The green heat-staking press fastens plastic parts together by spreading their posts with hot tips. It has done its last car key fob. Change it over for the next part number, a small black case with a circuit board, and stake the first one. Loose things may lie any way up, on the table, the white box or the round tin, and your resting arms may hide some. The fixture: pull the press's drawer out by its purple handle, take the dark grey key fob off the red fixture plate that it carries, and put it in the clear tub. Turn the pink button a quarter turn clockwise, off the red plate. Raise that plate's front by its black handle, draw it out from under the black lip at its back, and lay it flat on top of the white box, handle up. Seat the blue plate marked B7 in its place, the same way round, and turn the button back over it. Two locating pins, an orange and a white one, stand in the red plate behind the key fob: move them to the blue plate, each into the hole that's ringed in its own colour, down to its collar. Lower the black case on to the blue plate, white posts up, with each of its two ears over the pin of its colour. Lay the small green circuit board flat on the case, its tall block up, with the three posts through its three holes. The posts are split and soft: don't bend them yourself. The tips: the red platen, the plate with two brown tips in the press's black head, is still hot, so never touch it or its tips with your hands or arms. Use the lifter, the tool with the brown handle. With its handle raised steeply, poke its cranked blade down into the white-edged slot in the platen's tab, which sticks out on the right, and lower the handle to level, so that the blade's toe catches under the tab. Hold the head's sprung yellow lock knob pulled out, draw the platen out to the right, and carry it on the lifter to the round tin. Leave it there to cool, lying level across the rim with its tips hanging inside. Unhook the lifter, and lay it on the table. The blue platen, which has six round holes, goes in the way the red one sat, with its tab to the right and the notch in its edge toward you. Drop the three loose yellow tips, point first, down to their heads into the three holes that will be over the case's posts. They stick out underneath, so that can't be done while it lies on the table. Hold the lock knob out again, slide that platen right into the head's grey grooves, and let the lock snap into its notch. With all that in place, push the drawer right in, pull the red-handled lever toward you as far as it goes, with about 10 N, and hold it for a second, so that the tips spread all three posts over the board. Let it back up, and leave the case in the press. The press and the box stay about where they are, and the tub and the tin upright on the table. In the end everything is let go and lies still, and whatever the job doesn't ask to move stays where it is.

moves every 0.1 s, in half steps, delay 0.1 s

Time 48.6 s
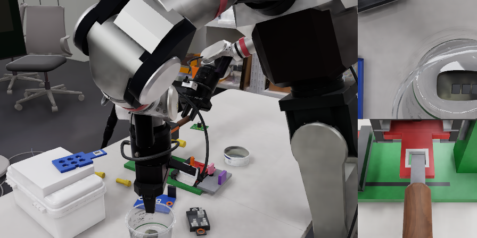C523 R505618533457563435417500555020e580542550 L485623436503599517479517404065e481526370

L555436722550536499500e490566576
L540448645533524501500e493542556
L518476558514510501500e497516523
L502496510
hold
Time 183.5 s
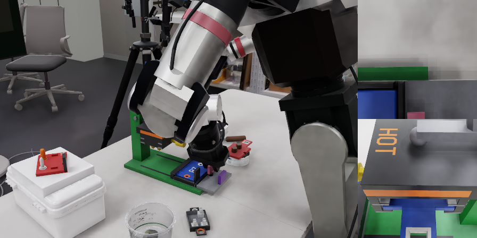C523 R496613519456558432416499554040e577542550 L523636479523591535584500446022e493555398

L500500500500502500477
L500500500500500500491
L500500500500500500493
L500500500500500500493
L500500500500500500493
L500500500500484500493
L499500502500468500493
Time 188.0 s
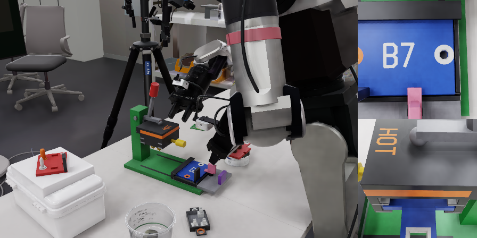C523 R496613519456558432416499554040e577542550 L525628476465591523554500584019e536563399

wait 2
L488500496502498501500e491500495
L457504486503490503500e465504490
L413504474505480504500e430504485
L370494467505470507500e399500483
L337478466507462511500e374490484
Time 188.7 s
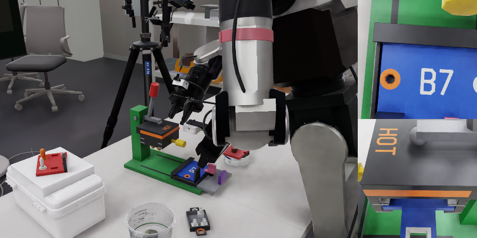C523 R496613519456558432416499554040e577542550 L509629471460590520541498591019e523561396

L312454472513458516500e360474485
L300428478519458518500e355456486
L300402483522456518500e358438491
L315382490523458519500e370426496
L340374495525462520500e390422499
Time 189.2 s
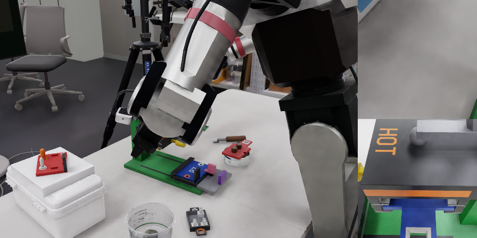C523 R496613519456558432416499554040e577542550 L459609465441580513502485599019e490551393

L373380495522468518500e414426498
L410402497517478514500e440440498
L449440500511488509500e466462498
L483478499503496503500e488486498
L497496500
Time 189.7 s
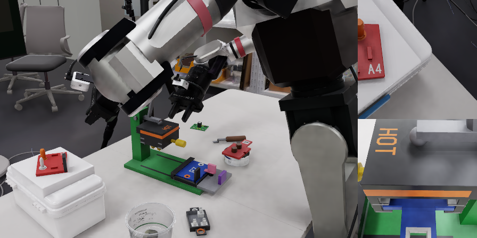C523 R496613519456558432416499554040e577542550 L439589464432572512487471595019e474538392

hold
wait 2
L491500495503494500500e500500500
L467500486509476495500e496498505
L438500475517452488500e493496512
L417496466527432483500e489494520
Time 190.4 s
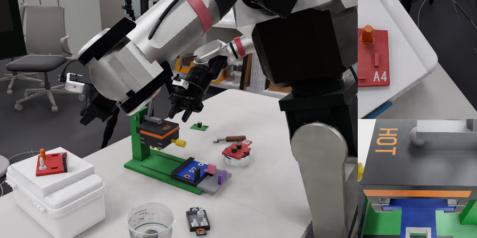C523 R496613519456558432416499554040e577542550 L432589461434575504468466588019e473537394

L410492456536416478500e488492521
L415490452543404473500e487490523
L429490458549396468500e484488526
L447492467554396464500e486488524
L465490480554402461500e488490518
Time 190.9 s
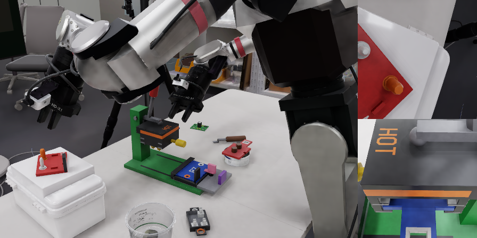C523 R496613519456558432416499554040e577542550 L413587451462592491408463510019e470534399

L481488492553412460500e491490518
L492486504546426462500e492492514
L497488507534446471500e493492512
L498492509521468484500e497496507
L500498503508488493500e499500502
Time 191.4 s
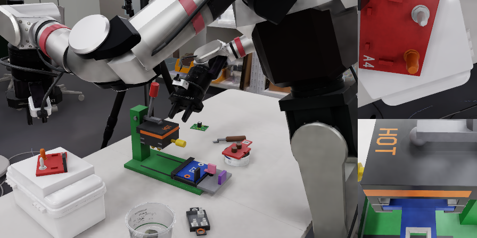C523 R496613519456558432416499554040e577542550 L410584451490599513415498447019e468532403

hold
hold
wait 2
L501512498500500500506
L503524497500500500506
L503530493
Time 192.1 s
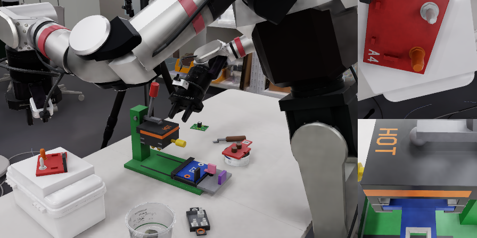C523 R496613519456558432416499554040e577542550 L411586451491599513416499446024e468533403

L503530493
L503530493497500500500
L503532493
L503532493e501500496
L503526493e499498494
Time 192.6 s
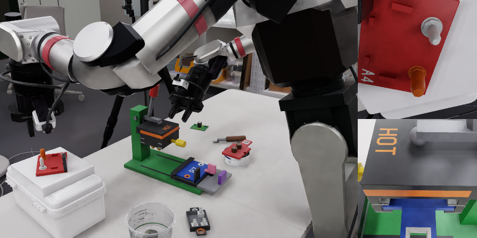C523 R496613519456558432416499554040e577542550 L411594450491599513415499447025e470535402

L501524493
L500528497
L501532498498500499500
L500532497
L500528500
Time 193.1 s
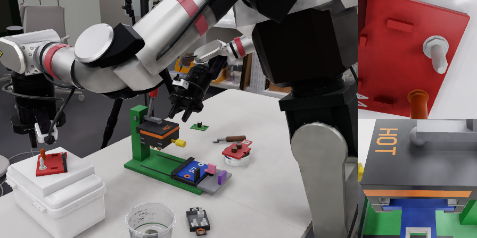C523 R496613519456558432416499554040e577542550 L411601449491599512416499446025e470536403

L501528498
L500530497
L500520497
L500514500
L497514503
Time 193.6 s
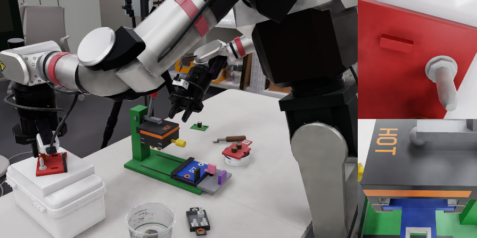C523 R496613519456558432416499554040e577542550 L411606449491599512416499446025e471538404

L499510502497502500475
L498502499497502500475
L500500500500500500489
L501500498500500500489
L500500497500500500489
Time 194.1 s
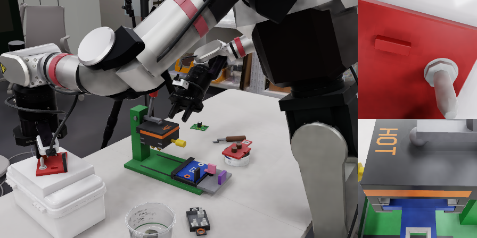C523 R496613519456558432416499554040e577542550 L411608449491599512415499447012e471537405

L500494497
L498486499
L502452501
L506424502
L537420512502504501490
L572430519502506501490
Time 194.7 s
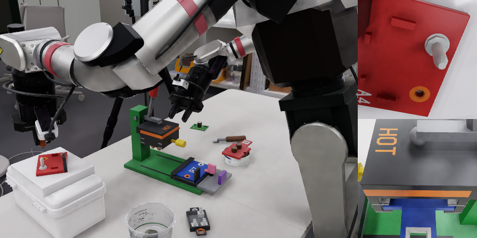C523 R496613519456558432416499554040e577542550 L415594450492599512415499447012e470536401

L586436523502508501490
L588436522503508503490
L551464513502506501490e500488472
L512490502e493484484
hold
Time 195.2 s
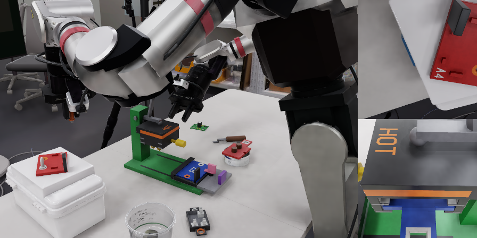C523 R496613519456558432416499554040e577542550 L431583454492599513413499451012e473536394

hold
hold
L506512502e506506499
L526548503496498499490e517524501
L556592504490498497490e536544506
L586624508487500497490e554560510
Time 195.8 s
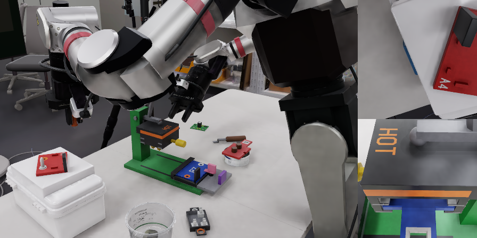C523 R496613519456558432416499554040e577542550 L436592454492599509413498450012e477541394

L615638513488502498490e572570509
L645638521491504498490e588572509
L664624532496504499490e598568512
L675602544503506500490e605558513
L675574551510506498490e606548511
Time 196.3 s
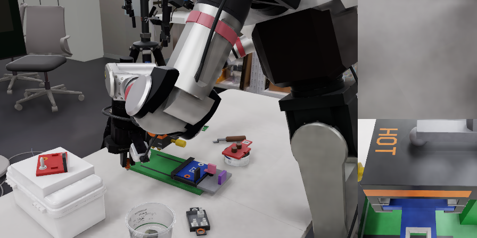C523 R496613519456558432416499554040e577542550 L472625462491600504412494453012e498556397

L663544556513504497490e600534513
L638520555514504498490e587524513
L604506546514502498490e567514510
L563500527508500499490e539506506
L524498512e516502503
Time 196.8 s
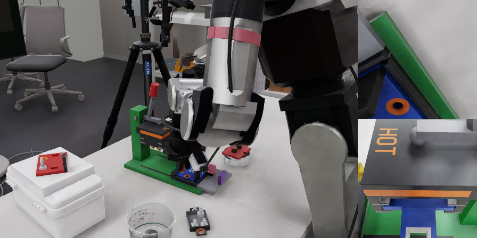C523 R496613519456558432416499554040e577542550 L503631474492599515411500455012e517563400

L505500504
hold
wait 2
R517510498492504494500e508506496
R561530495471514479500e526520487
R610546488446526465500e544536477
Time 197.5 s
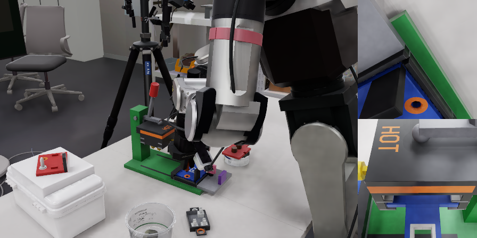C523 R501615518456554428419510557040e580544548 L504631474492599515411500455012e518563400

R635544485433534459500e559542468
R632530489432538463500e560540464
R609516495443538475500e555532467
R570508500464526487500e536518478
R527502499487510494500e513508490
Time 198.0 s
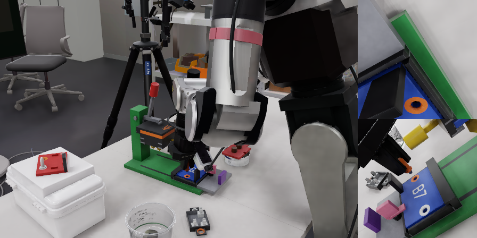C523 R531622517445527421446561559040e592552542 L504631474492599515411500455012e519563400

hold
hold
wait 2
L500502500
L500506500
L501508498
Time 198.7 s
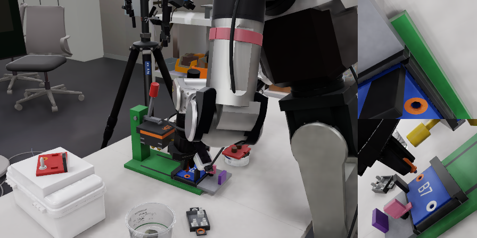C523 R531621516444526421447562558040e593552541 L504632474492599515411500454012e518563400

L501508498e478496495
L503508500e473496496
L499508502
L502508501502500501490
L500508500
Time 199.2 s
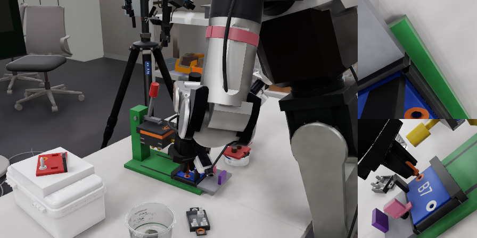C523 R531621516444526421447562558040e593552541 L504634474492598516411500454012e515563400

L501506498e484496497
L501506498e478496498
L499506502
L500506500
L500506500
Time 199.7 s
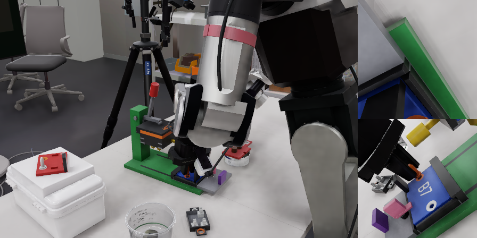C523 R531621516444526421447562558040e593552541 L504635474492598516411500454012e513563399

L502508501
L502508501
Le486498502
Le487498500
L500500500
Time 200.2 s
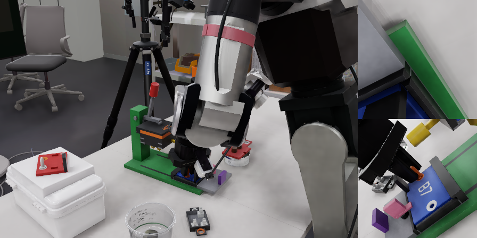C523 R531621516444526421447562558040e593552541 L504636474492598516411500454012e512562400

hold
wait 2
L500500500500500500514
L500500500500500500509
L500500500500500500505
hold
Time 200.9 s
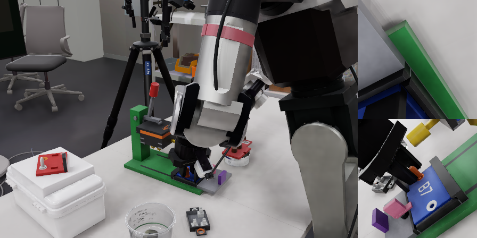C523 R531621516444526421447562558040e593552541 L504637474492598516411500454020e512562399

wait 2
L501490498
L503482497
L503458493
L506438487
L483430486
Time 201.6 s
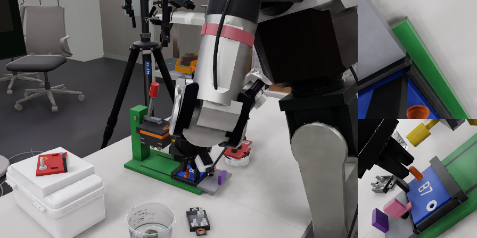C523 R531621516444526421447562558040e593552541 L505628473491598516411500454020e510561397

L461432481
L448432481
L450432483
L450432483
L450432483500500500500e445476492
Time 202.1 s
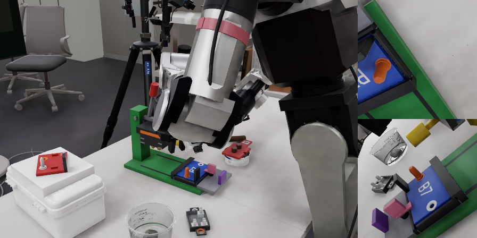C523 R531621516444526421447562558040e593552541 L494611468492598515411500454020e503558394

L469460491e458482497
L487486500
hold
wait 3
L479504491497496500500e493496499
L420510472490486502500e471484495
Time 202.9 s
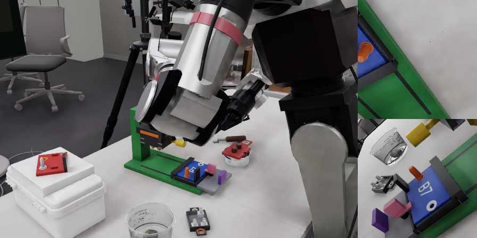C523 R531621516444526421447562558040e593552541 L489606466492599515412500453020e495554392

L342506447485472509500e445466489
L284486427488458511500e429450484
L260454412495448509500e424436480
L264420410505444509500e428430481
L294398421515446510500e440430482
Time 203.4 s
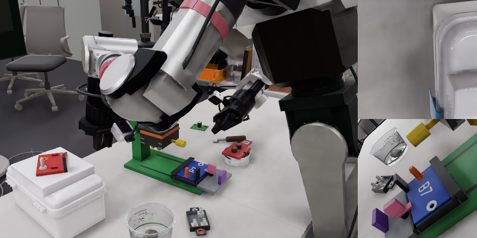C523 R531621516444526421447562558040e593552541 L437598447483599503436492424020e482543389

L345402437518458509500e456442485
L406432460513476506500e475464490
L464474484506490502500e490486497
L491494498
hold
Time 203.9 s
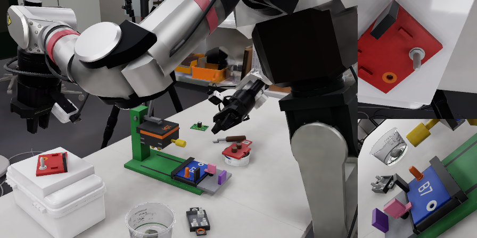C523 R531621516444526421447562558040e593552541 L415584438478597509454497411020e474534386

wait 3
L501512498
L501524498
L504532495
L504532495
L504532495
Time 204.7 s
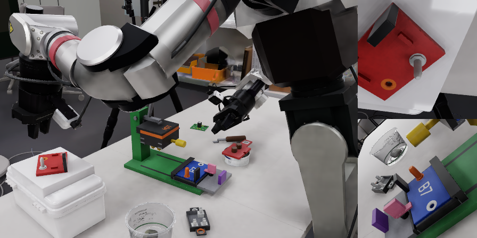C523 R531621516444526421447562558040e593552541 L415589438478597509454497411020e475535386

L504532495
L504530495
L503524497498502499500
L501526498
L498528499
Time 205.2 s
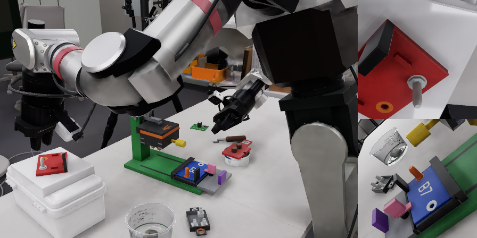C523 R531621516444526421447562558040e593552541 L415596437478597508453497412020e477538387

L500530500
L497530500
L499530502
L497528500
L497528500
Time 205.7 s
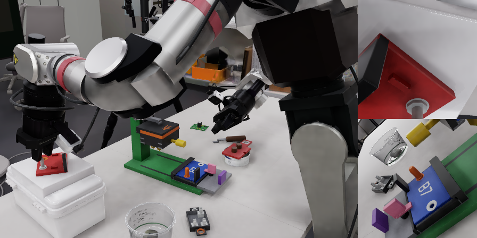C523 R531621516444526421447562558040e593552541 L415604437478597509453497412020e478540388

L500518500
L499512502
L497514500
L499510502500502500480
L499504502500502500480
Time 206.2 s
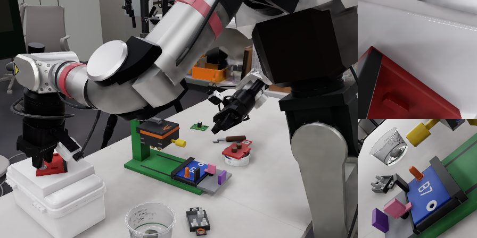C523 R531621516444526421447562558040e593552541 L414607437478597508453497412007e478541390

L499500502502500501493
L502500501500500500494
L503500500500500500494
hold
L500494500
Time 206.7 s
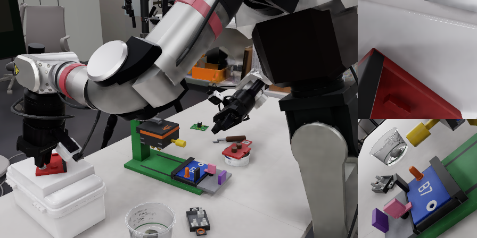C523 R531621516444526421447562558040e593552541 L414607437478597509452497412007e478540389

L500486500
L503452500
L504424501
L536420516502512501494
L570428531502524501494
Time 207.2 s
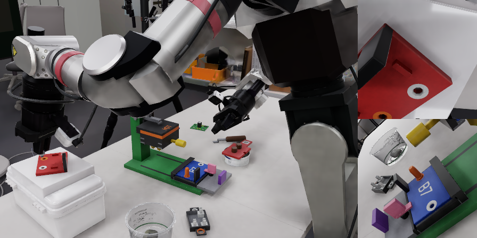C523 R531621516444526421447562558040e593552541 L418594439478597510450498414007e477538386

L583434534503528500494
L582434535503528500494
L547462518502516501494e497480482
L512490504e494484488
hold
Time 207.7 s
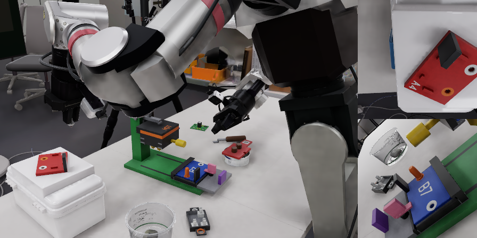C523 R531621516444526421447562558040e593552541 L432582445480597515436499424007e478535381

hold
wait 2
L507508501498500499494e502504501
L523532503495498496494e509516508
L545564508491498495494e520532513
L570588512487500494494e531546519
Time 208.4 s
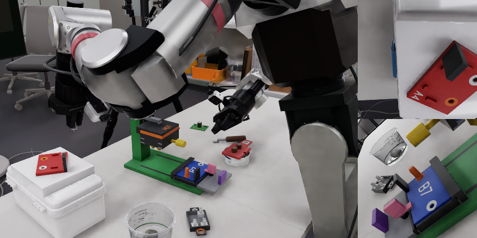C523 R531621516444526421447562558040e593552541 L437589446481598512436497423007e481538383

L595600520488504493494e541556525
L615604529488506493494e553562530
L632600540489506494494e561562536
L648584552494510498494e568560540
L656566561498512499494e574556542
